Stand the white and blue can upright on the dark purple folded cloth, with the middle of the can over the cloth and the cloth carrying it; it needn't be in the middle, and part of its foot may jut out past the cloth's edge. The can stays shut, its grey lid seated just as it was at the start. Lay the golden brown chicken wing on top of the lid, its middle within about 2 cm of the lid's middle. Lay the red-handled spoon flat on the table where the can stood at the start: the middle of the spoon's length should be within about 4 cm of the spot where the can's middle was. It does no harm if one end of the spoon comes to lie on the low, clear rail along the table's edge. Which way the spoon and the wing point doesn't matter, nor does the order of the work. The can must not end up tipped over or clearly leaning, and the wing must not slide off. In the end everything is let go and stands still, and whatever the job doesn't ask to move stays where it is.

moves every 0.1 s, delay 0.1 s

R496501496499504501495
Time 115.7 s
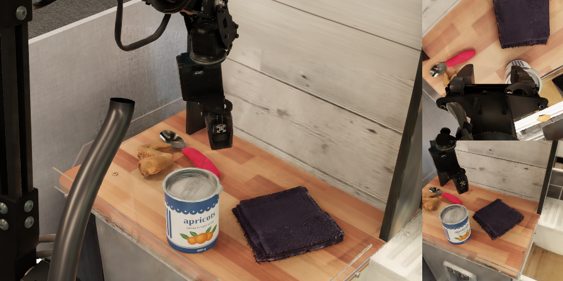C534 R500612415508599509516508402051

R486505492497506503495
R483510488495510505489
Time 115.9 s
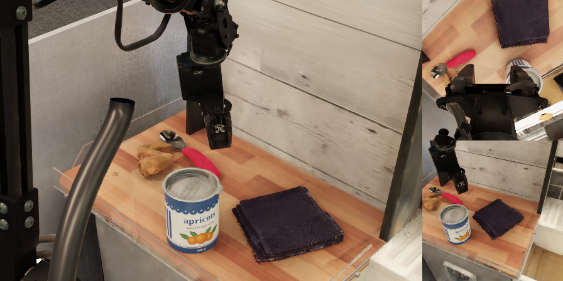C534 R499613414507599507507507400045

R480516483494513506491
R482513484494510505490
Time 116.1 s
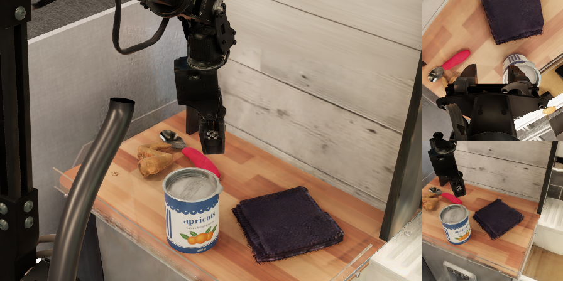C534 R497615411505600504497504400039

R484509488495507505494
R488505494497503503500
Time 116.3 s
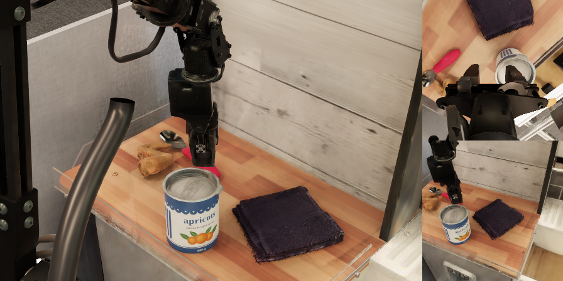C534 R496616409503600501491501400034

R490503497
R491503499
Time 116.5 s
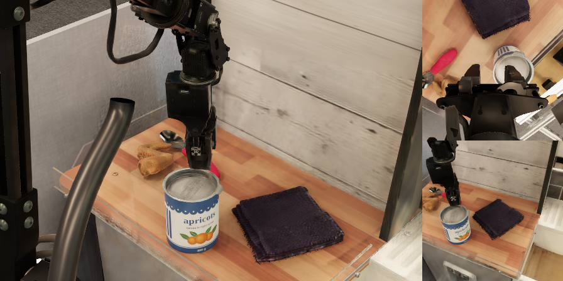C534 R495617408502600500489501401033

R491503499
R491503499
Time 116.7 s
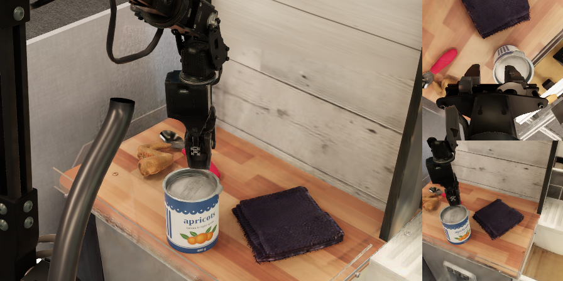C534 R495617408502600500490500401033

R492503498
R494501499
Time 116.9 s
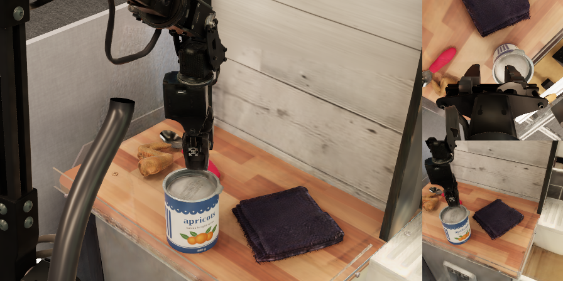C534 R494617408502600500490500400033

R496501500
R498501500
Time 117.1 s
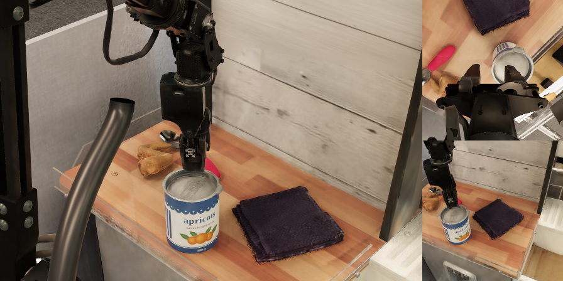C534 R493617408501600500491500400033

hold
hold
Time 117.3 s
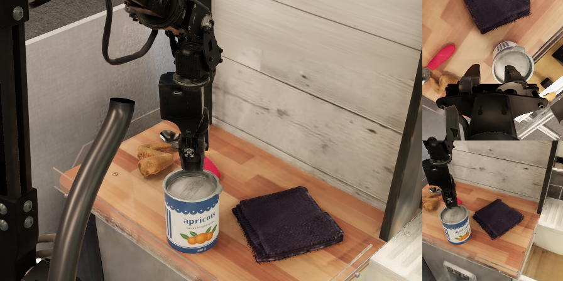C534 R493617408501600500491500400033

hold
R500506500
R500512499
R500514499
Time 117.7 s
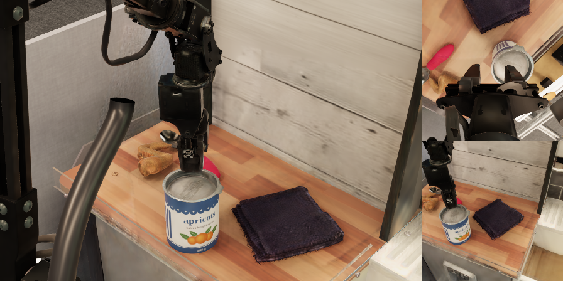C534 R493619408501600500491500400033

R500515500
R500512500
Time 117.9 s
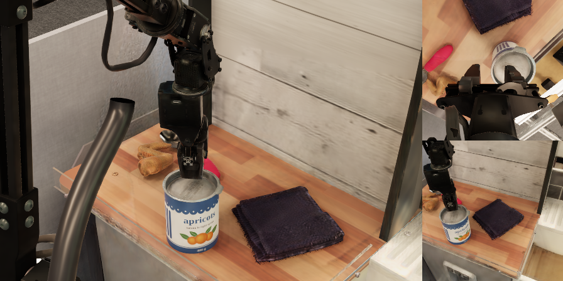C534 R493621408501600500491500400033

R500509500
R500505500500499500467
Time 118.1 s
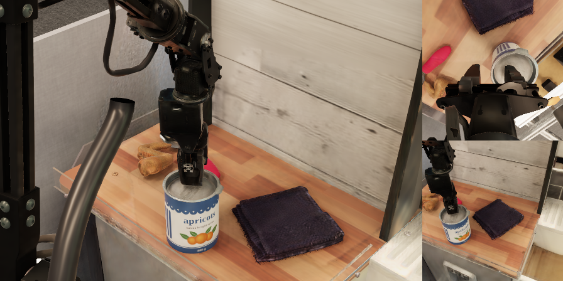C534 R493623408501600500491500400033

R501502501501499500467
R500502500500500500483
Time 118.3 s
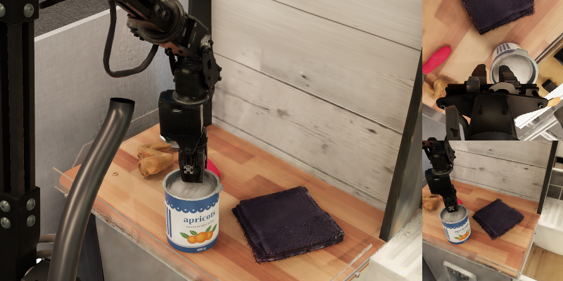C534 R493622408501600500491500400007

R500502500500500500495
R500502500500499500495
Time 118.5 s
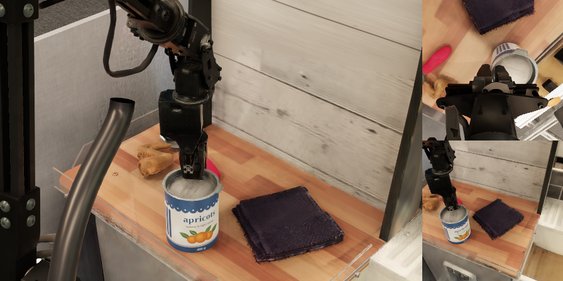C534 R493622408501600500491500400007

R501502501500500500495
R501493502
R502485504
R502480503
R502477504
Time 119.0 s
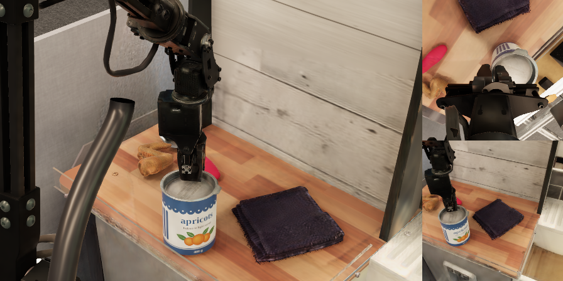C534 R493620407499600496491496400007

R501483503
R501491503
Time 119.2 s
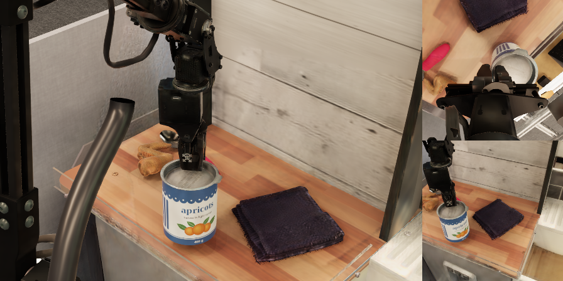C534 R493618408500600497491497400007

R501495502
R501495501
